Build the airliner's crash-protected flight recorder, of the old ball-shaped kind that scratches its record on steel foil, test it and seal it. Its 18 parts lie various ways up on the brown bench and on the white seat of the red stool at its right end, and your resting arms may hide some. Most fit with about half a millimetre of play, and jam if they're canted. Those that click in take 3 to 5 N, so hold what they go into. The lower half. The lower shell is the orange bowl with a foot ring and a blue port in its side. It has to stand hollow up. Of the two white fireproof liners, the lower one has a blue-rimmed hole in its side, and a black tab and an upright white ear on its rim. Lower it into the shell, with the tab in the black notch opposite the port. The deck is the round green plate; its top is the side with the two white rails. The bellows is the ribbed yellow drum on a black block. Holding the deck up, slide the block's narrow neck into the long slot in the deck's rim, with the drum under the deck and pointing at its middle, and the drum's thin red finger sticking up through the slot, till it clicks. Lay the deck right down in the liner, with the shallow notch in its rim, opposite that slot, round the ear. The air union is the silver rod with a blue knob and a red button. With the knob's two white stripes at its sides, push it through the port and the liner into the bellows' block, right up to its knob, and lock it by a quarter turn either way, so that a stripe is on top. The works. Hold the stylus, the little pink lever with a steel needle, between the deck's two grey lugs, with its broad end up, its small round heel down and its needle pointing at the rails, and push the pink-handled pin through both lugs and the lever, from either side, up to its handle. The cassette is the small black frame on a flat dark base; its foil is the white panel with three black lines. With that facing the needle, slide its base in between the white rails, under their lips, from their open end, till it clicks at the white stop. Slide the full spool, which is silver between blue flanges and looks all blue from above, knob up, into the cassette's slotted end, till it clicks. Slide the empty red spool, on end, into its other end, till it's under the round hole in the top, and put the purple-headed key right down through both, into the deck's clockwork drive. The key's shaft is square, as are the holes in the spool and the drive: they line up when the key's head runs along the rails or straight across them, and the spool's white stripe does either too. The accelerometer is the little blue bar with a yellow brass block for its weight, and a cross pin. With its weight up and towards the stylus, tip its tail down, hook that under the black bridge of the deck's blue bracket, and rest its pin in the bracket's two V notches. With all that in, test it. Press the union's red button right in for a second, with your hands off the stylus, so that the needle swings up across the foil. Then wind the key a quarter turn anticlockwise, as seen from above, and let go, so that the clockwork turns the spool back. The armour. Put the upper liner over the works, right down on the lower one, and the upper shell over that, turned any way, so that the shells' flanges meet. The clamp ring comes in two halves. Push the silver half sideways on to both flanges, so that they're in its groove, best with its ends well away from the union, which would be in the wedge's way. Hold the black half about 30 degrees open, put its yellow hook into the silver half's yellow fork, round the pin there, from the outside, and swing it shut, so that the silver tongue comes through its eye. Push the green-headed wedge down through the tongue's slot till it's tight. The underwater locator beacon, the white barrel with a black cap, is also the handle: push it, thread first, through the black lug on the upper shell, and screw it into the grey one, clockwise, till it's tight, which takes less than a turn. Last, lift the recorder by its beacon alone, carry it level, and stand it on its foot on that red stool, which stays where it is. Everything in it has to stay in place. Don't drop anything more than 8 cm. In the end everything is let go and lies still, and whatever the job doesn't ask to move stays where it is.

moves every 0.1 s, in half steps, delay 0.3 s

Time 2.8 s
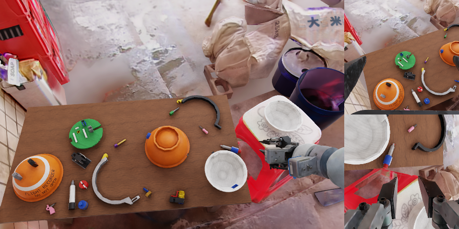C561 R570682324475584549485447583028e649620216 L392593287522561576596501471102e447538180

R445514501500480486500
R449514504500480486500
R438516508501476480500
R449512506500480486500
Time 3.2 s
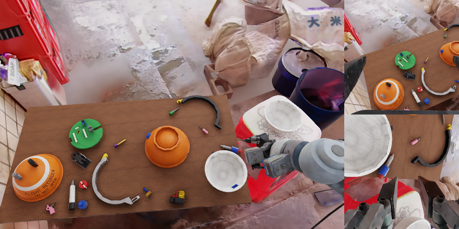C561 R560684326477585547468448579028e650616235 L392593287522561576596501471102e447538180

R451512508500480486500
R442516511500476482500
R451512508502482488500
R453512508502482486500
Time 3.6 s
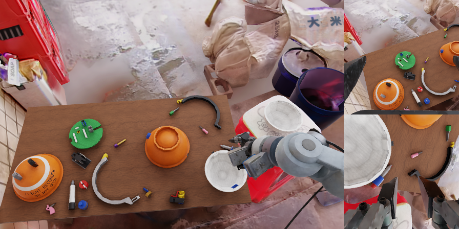C561 R549687327481588544450452573028e646612253 L392593287522561576596501471102e447538180

R440516510500476482500
R451510508500480486500
R454510512500480486500
R440512514500474484500
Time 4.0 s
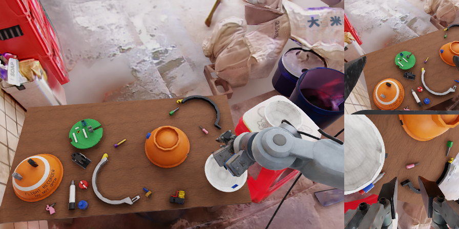C561 R537689329484589542434459563028e638609271 L392593287522561576596501471102e447538180

R452508512500482488500
R454510512500482488500
R440514512500474484500
R452510510502480488500
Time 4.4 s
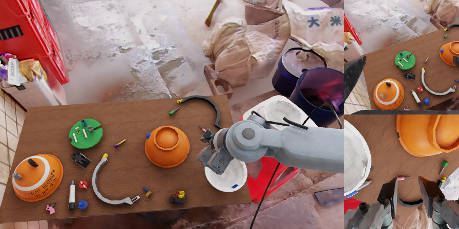C561 R527691331486591539422466552028e627605286 L392593287522561576596501471102e447538180

R454508512500482488500
R442512515498474484500
R450508514500480488500
R454510514500482488500
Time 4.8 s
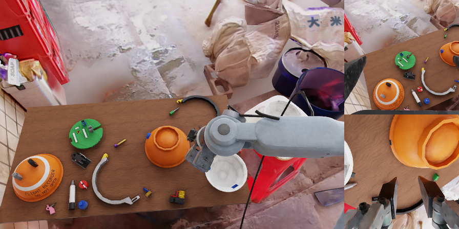C561 R517694332489592537412474540028e615603297 L392593287522561576596501471102e447538180

R442514513498474484500
R450510512500480488500
R454510514499482490500
R446514513498476486500
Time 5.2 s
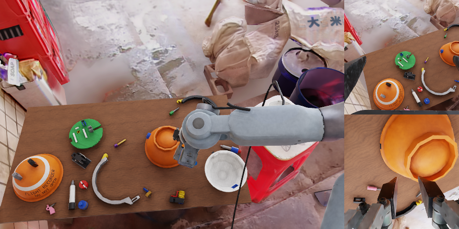C561 R505696334492594534404484523028e601601305 L392593287522561576596501471102e447538180

R452510510497480490500e431482519
R460510511499486492500e440482512
R464506514501486490500
R463506507499484492500
